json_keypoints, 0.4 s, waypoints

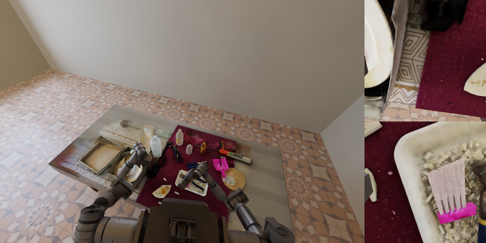R 407 18 93, 21 31 -93, 84 -54 0, 80. L 451 329 171, 0 0 -100, -8 -100 0, 80. Camera -78 13 1263, 70 4 -71, 9 -100 3
{"right": {"points": [382.3, -19.4, 204.1, 365.0, 45.0, 92.5, 449.0, -9.2, 93.0]}, "left": {"points": [451.8, 328.8, 291.3, 447.4, 278.9, 171.4, 455.3, 378.6, 171.3]}}

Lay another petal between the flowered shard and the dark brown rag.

{"right": {"points": [365.5, -146.0, 240.0, 349.2, -83.0, 127.6, 431.3, -138.6, 128.3]}, "left": {"points": [451.1, 327.1, 290.9, 446.5, 276.8, 171.1, 455.1, 376.4, 170.7]}}
